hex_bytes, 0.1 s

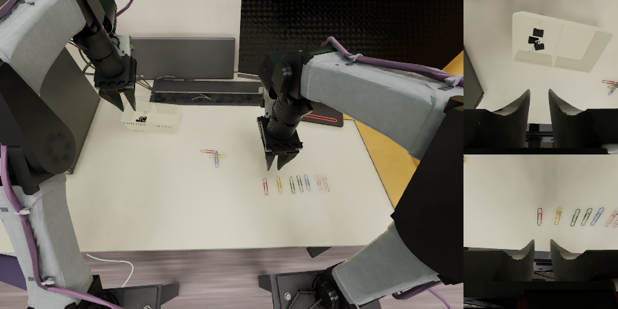R 124 456 231, -2 100 -2, 99 3 10, 24. L -250 423 377, -1 99 16, 99 -1 11, 27. Camera 544, 4 87 49, 100 -5 0

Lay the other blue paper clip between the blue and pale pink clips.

82B7A68108088017FBB6A7C67F07A380A81A7CEB25
